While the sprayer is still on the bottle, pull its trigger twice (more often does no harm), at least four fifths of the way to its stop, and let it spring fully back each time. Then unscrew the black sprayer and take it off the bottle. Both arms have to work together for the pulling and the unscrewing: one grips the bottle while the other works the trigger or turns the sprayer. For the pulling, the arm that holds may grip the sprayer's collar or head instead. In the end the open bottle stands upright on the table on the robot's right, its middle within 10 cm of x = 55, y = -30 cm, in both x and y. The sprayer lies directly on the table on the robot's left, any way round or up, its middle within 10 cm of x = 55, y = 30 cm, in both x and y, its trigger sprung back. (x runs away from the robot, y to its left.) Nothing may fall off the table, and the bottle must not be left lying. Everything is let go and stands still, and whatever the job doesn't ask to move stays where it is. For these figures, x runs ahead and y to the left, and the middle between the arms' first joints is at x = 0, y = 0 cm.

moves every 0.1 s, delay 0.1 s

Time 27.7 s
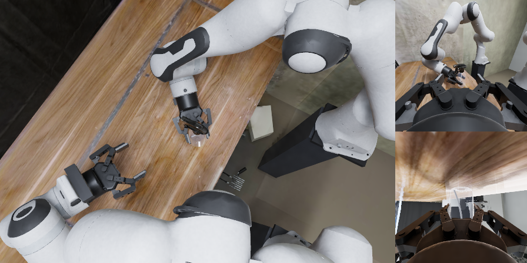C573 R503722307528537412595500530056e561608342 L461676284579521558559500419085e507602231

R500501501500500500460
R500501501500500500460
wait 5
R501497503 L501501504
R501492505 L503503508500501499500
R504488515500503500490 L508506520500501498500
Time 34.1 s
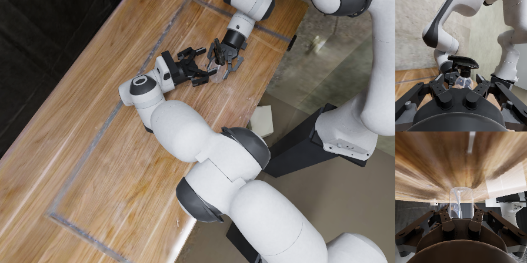C573 R519722372455538419587500451056e582598366 L516701378590501544544491411085e516635268

L515498507501496500500
L506498504501497500500
L502498503501497500500
L499498503501497500500
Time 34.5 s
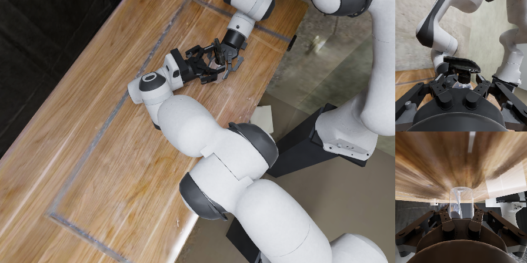C573 R519722372455538419587500451056e582598366 L522701379590501545544490411085e518631269

L499499504501497500500
L498499504501497500500
L498499505501497500500
L498498505501497500500
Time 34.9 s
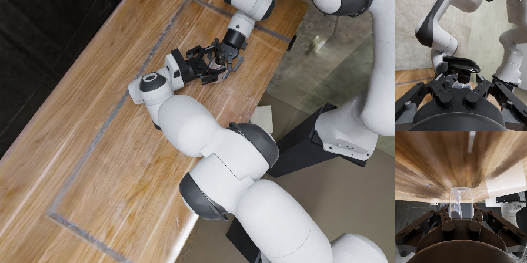C573 R519721372455538419587500451056e583598366 L522701379589501545544490411085e518630269

L498498505501497500500
L498498504
L499499502
hold
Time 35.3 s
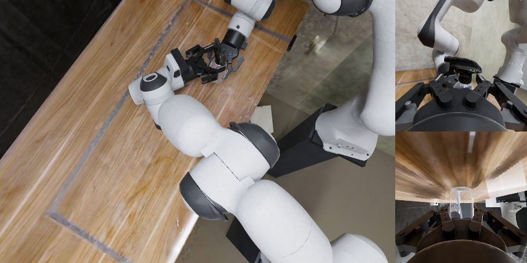C573 R519721372455538419587500451056e583598366 L522701380589501546546491412085e518630269

hold
hold
hold
hold
hold
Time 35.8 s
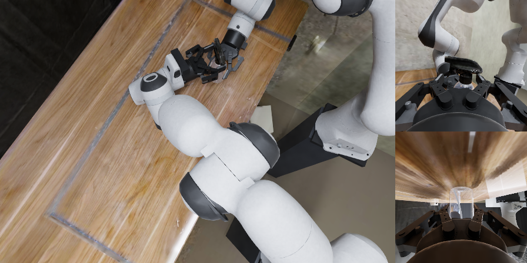C573 R519721372455538419587500451056e583598366 L522701380588501547547491412085e518629269

hold
hold
hold
L501500500500500500465
L501500499500500500465
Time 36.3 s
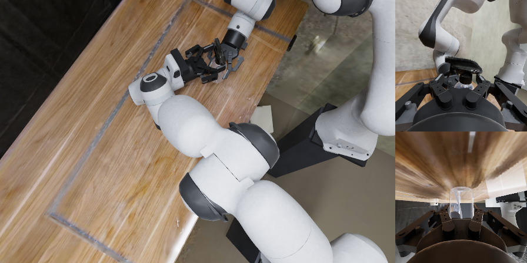C573 R519721372455538419587500451056e583598366 L522700380588501547547491412083e518629269

L500500499500500500469
L500500499500500500479
L501499499500500500489
R500501498
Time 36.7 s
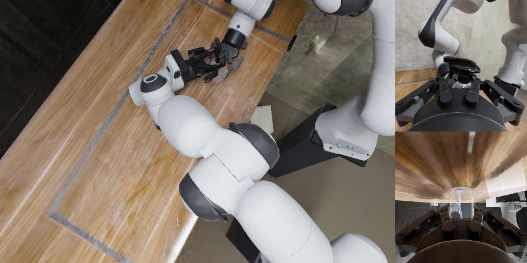C573 R519722372455538419587500451056e583598366 L522700380588500547547491412051e518629269

R499501497
R499501497
R500501498 L500500502500500501522
R500501498 L499500502500500501522
